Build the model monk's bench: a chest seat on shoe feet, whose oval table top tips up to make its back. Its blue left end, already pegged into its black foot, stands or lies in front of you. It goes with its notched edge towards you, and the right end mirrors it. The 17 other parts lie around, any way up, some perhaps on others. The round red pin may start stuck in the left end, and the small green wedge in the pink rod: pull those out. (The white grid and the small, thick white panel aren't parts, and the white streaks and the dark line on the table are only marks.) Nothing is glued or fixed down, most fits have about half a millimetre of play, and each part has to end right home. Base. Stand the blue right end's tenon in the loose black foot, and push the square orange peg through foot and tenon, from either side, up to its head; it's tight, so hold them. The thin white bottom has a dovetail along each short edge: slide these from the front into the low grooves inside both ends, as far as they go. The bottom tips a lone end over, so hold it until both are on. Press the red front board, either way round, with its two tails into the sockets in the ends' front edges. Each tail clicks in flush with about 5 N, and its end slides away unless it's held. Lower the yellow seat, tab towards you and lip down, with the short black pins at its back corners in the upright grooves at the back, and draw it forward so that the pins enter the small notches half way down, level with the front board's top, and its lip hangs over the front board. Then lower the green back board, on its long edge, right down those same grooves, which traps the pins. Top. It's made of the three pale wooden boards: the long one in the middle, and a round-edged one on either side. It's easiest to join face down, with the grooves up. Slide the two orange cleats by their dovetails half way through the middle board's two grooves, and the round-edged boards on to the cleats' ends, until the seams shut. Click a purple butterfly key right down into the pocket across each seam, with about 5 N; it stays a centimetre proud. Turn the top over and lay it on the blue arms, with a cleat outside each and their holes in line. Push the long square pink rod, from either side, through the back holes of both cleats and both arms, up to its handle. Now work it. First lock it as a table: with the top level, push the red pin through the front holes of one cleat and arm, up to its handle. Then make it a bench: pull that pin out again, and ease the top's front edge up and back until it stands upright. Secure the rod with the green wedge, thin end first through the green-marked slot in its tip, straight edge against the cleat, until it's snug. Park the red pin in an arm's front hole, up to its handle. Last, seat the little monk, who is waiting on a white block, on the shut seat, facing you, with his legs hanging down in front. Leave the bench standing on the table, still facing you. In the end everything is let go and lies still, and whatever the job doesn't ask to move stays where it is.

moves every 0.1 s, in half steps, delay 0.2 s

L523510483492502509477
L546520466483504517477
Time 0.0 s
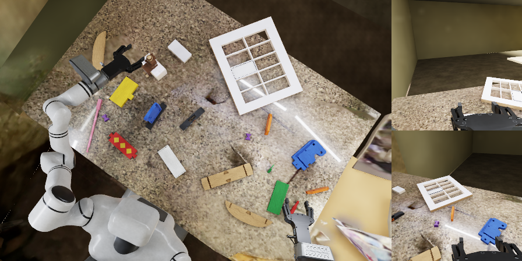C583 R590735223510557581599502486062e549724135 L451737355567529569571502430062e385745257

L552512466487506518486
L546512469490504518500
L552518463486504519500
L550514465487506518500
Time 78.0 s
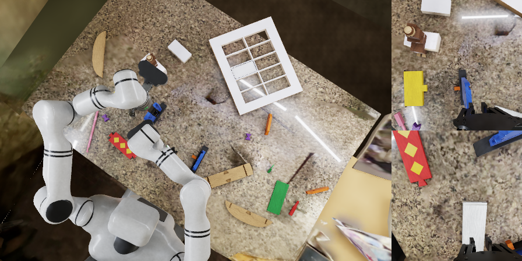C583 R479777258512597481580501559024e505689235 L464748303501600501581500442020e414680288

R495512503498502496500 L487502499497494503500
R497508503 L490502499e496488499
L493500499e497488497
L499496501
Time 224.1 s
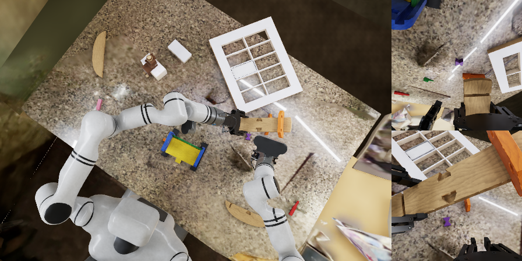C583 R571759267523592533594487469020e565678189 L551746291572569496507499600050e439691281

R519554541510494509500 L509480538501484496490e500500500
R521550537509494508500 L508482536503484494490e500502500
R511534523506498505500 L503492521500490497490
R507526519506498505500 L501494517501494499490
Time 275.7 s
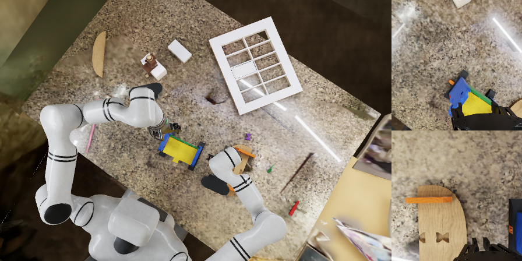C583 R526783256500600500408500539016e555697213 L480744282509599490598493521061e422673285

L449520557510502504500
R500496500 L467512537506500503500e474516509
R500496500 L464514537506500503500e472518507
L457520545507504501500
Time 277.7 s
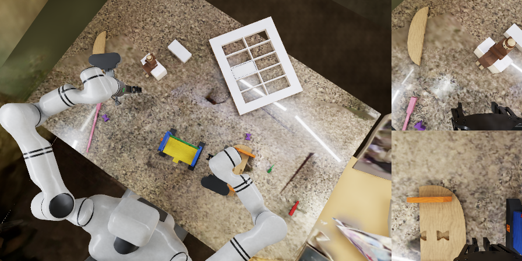C583 R526781257500600500408500539016e555696213 L440760325504598519600495508061e389682286

L443524551511500502500
L462518533507500501500
R500504500 L459518531506500503500
R500504500 L454520542510502501500
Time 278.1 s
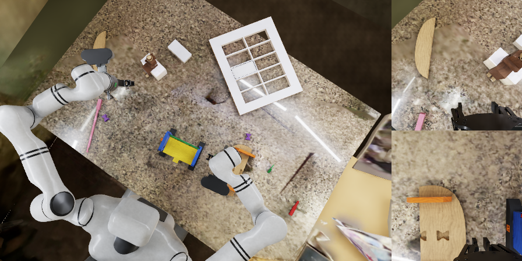C583 R526781257500600500408500539016e555696213 L432764333504597524600495505061e384685285

R500504500 L442524547511502502500
L459518531507500504500
R500504500 L461516532509500502500
R500504500 L456520541510502501500
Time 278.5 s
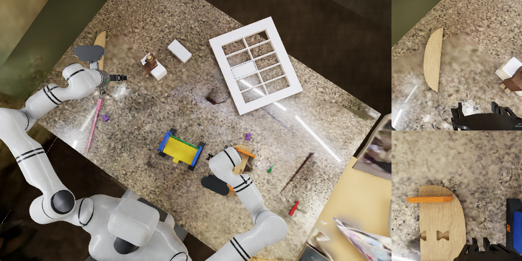C583 R526781257500600500408500539016e555696213 L424768340503595530600496503061e379686283

R500504500 L440526546511502502500
L459516531507500501500
R500504500 L461516529507500501500
L456520541511504502500
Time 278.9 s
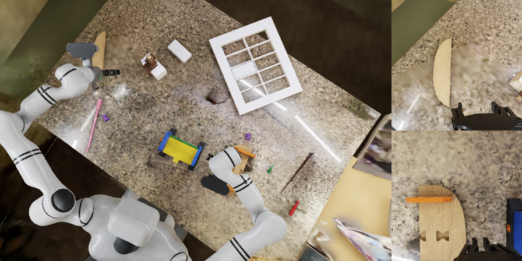C583 R526781257500600500408500539016e555696213 L415772348503593537600497500061e374689281

L444526541511502502500
L460520526507500501500
R500502500 L467518522504500501500
L473514524507502501500
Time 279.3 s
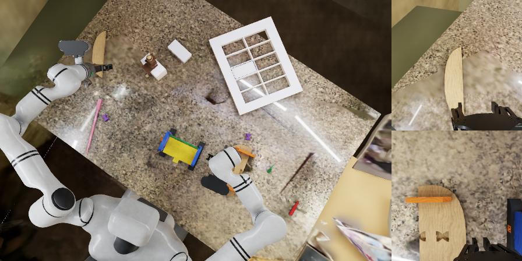C583 R526782257500600500408500539016e555697213 L407775356503590543600498498061e371691279

L471516520507500501500
L478514515
L481510512503500500500
L488508511e496516496
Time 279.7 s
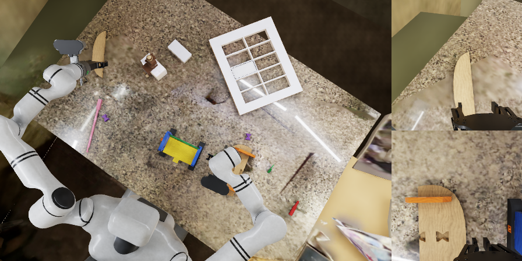C583 R526782257500600500408500539016e555697213 L401777360502588547600499497061e369693277

R500502500 L488508508503500500500e496516496
L488512505
L489510503501500501500
L492506509
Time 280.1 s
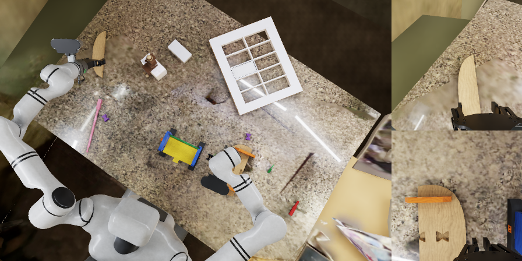C583 R526782257500600500408500539016e555697213 L398779363502587549600499497061e368695277

L493506505
L496504502
hold
hold
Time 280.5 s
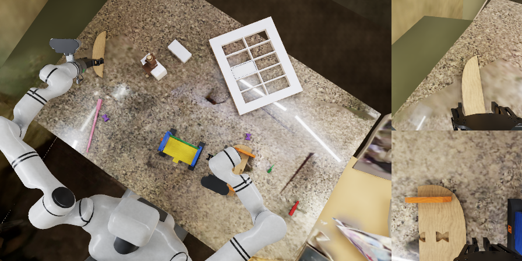C583 R526782257500600500408500539016e555697213 L396779364502587550600500497061e368696277

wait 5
L502506504
L502510507
L503510505
L503510505
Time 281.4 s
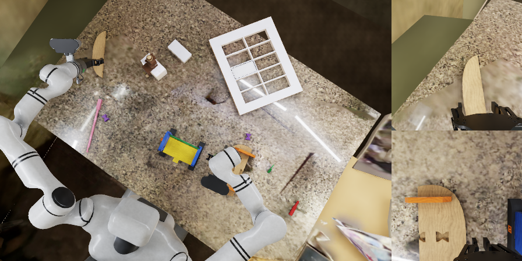C583 R526782257500600500408500539016e555697213 L396781364502587550600499497061e368697277

L502512507
L503510508
L503510508
L503510508
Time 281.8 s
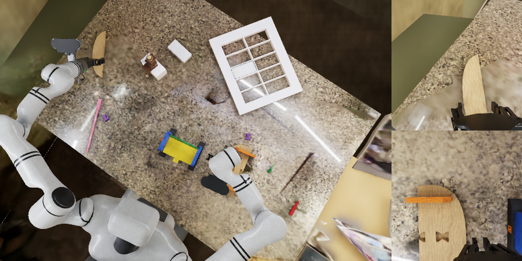C583 R526782257500600500408500539016e555697213 L396783365502587550600499497061e369699277

L502510507
L502510507
L502512507
L502510507
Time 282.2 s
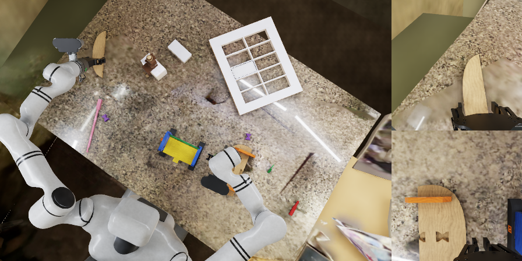C583 R526782257500600500408500539016e555697213 L397785367502587550600499497061e371700278

L502510507
L503510508
L503510505
L505510507
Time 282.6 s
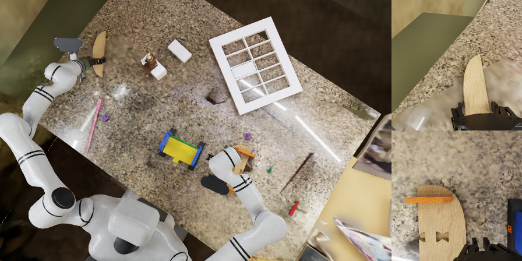C583 R526782257500600500408500539016e555697213 L396787368502587550600499497061e372702279

L505510507
L503510505
L503504503
hold
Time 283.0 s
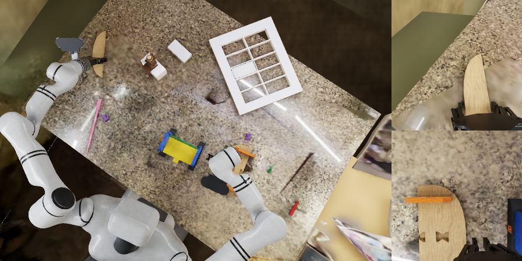C583 R526782257500600500408500539016e555697213 L397789369502587550600499497061e374704280

hold
hold
L503500500501500501460
L501500501501500501460
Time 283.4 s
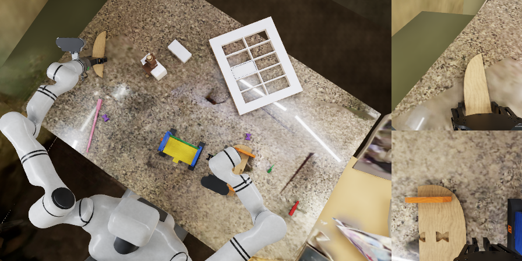C583 R526782257500600500408500539016e555697213 L397790370502587550600499497061e374704280

L500500500500502500460
L499500499500500500460
L497500500500500500460
hold
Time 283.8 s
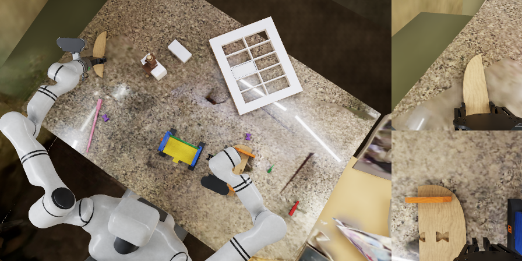C583 R526782257500600500408500539016e555697213 L397790370502586550600500497049e374704280

L497500500
hold
hold
hold
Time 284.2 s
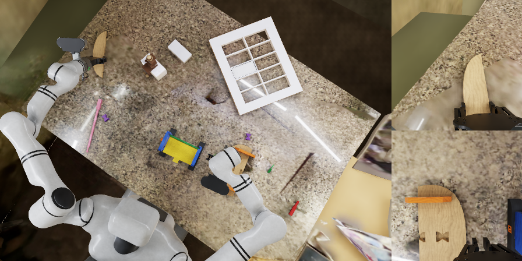C583 R526782257500600500408500539016e555697212 L397790370502586550600500496049e374704280

R502486504503504511540 L497474500
R500472508507506519540 L497450500
R506466508507508519534 L505432491499498489490
R505468507504508520515 L517432475497498479490
R506478505504506514505 L504454477498498485490
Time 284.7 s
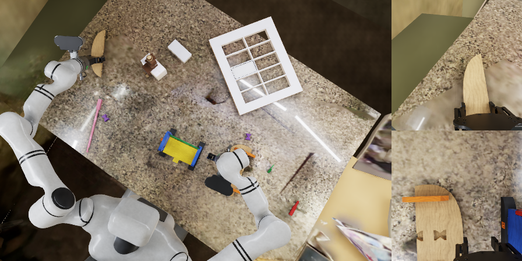C583 R526779258491600503409491541052e558697209 L398784369504587549600498496049e372701279

R504480504503506511500 L505464470496500483490
R502476504504504514500 L520460456494500476490
R503476505504506514500 L517460454495498479490
R503478503504506514500 L517466451493498481490
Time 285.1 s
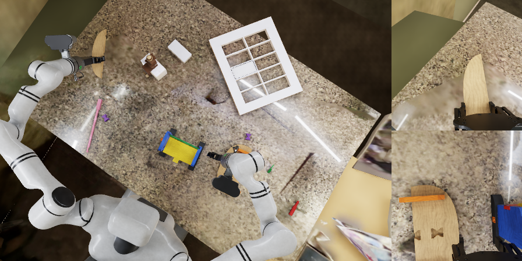C583 R526774259480598506412480543061e561696205 L403774363517586547598482497049e366696275

R500478503505504515500 L524466446493500478490
R503478503504506514500 L525466445493500478490
R503486503500504508500 L509482465497500489490
R501484501502504510500 L512482465497500489490
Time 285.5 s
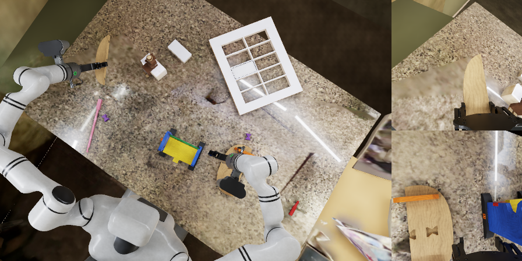C583 R526769260470595510416469545061e563696201 L409766352532584543594466498049e359692268

R499480504505504512500 L527472455495500482490
R502478504504504514500 L532470446493500478490
R503486503502504510500 L515486465495498488490e483506474
R500486503502504510500 L515486465495498488490e484508475
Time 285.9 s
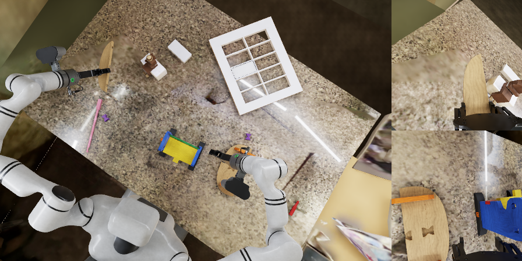C583 R526766261463592513420461546061e564697199 L415761344542581540589454499049e355690262

R497480503503504511500 L530478452495500482490
R499476504504504514500 L536478441492500479490
R501486501503502508500 L519488464495500488490
R500486503502504510500 L521486465495500488490
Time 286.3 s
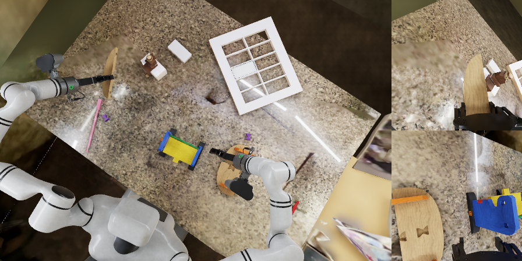C583 R525762262456588517425454547061e565697197 L420756335551577537583444501049e351691257

R495480506504504514500 L534478456493500481490
R495478506504504514500 L541478445493502478490
R496488502502502507500 L522490466495500488490
R495486503502502510500 L526490467494500486490
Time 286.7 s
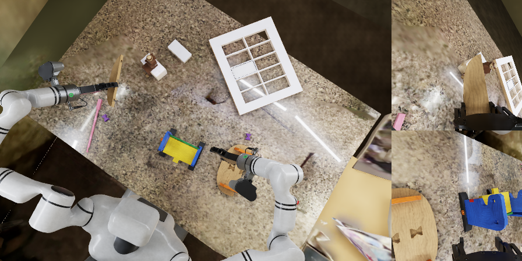C583 R525758263449584520430447547061e565698196 L427752326561572534576435503049e348692252

R493480505504504514500 L540480458493502481490e493532481
R493478507505504515500 L548478446492502476490e493538475
R495488503502502510500 L528490466494500486490
R495488503502502510500 L532492470494502486490
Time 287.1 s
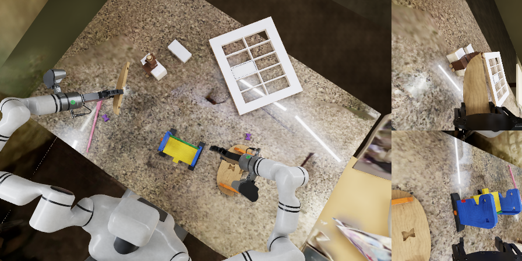C583 R524755265443579523435440547061e566699195 L434748318569565530567426505049e347696248

R490482505502504513500 L548486465493502481490
R491478508504504514500 L558484453490504475490
R493486505502502510500 L534490471495502485490
R495488503502502510500 L537490474495502485490
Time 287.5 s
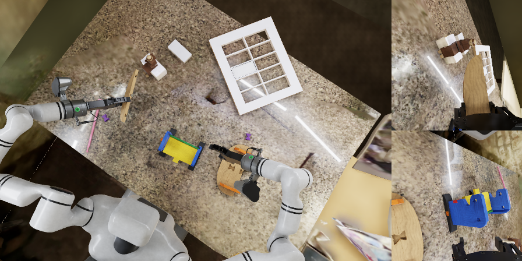C583 R522752266438574526441434547061e566701194 L442746310577558526558419509049e346701245

R492482506504502514500 L551488467492502479490e510550495
R491478508505504515500 L561486458489504477490e512560495
R488478508505504515500 L564484461490504475490
R489478509504504517500e497522500 L566484462491504474490
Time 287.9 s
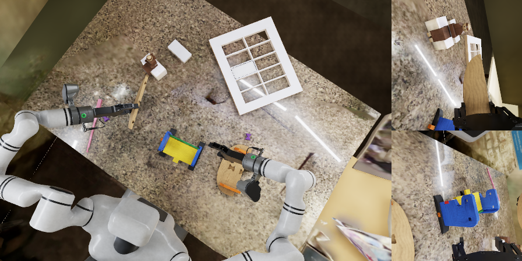C583 R521748267432568529448428546061e566702193 L451744303584549522548413513049e347708243

R491478510504504517500e495522503 L562484464491504474490
R489482506504502517500 L562482464490506475490
R488480508505502515500 L565480464490506475490
R489478509504504514500 L563480465493504475490e534564495
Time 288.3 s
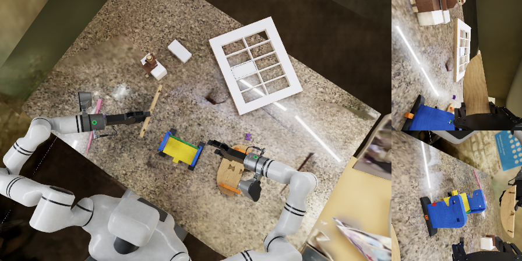C583 R519744270426559534458421545061e565706193 L463742296592535516533407518049e351719242

R491478510505504515500 L563480465492504476490e541568491
R491478510504504517500 L565478464489504474490
R491480510504504517500 L562476464490506475490
R489476509505502515500 L562478464490506475490
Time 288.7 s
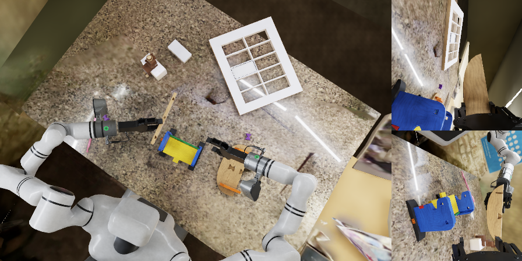C583 R517739272421549537468416543061e565709193 L476739288597521511518405524049e357730241

R491478510505502515500 L562478467490504475490
R492478509504502514500 L558478468489504477490
R495488503502502510500 L537484482492502485490
R495490503502502510500 L530486484494500489490
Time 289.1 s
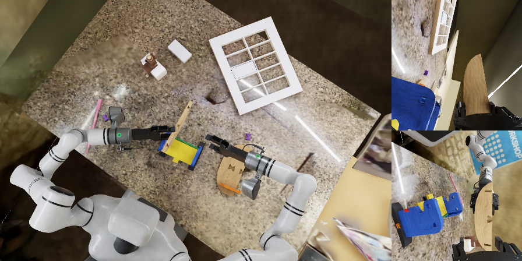C583 R515735274417539540478411541061e564711193 L488735281600505506503405530049e365740239

R493490505502502510500 L530488484495500488490
R495488506502502507500 L530486481495502488490e537528485
R497490503502500504500 L525490487495502490490
R497490503502500504500 L519490488495502493490
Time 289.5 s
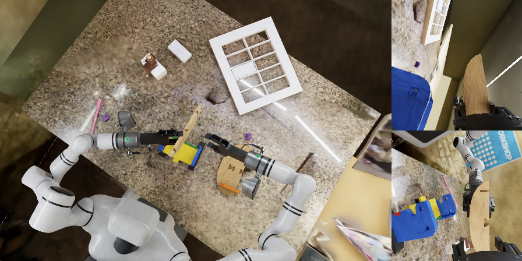C583 R514733275416533542484410540061e563713193 L495733277600497505495406534049e371746237

R496492502502500504500 L516494491497502495490
R496494502 L514494494
R499494501502500504500 L514494494497502495490
R497494503 L512494492497502495490
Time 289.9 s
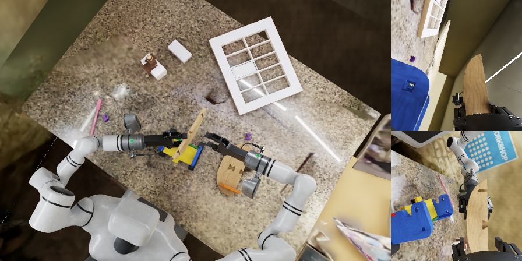C583 R514732275415531543486409539061e563714193 L498732275600493504492407537049e376749236

R496494502502500504500 L514494491497502495490
R497494500 L509494492
L505498497
hold
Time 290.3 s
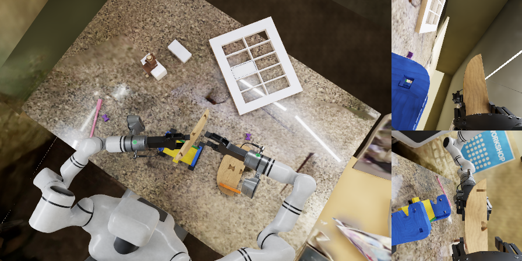C583 R514731276414529543489408538061e563714193 L500731273599490503489408538049e378750235

hold
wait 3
R495502503
R490504505
R490504505
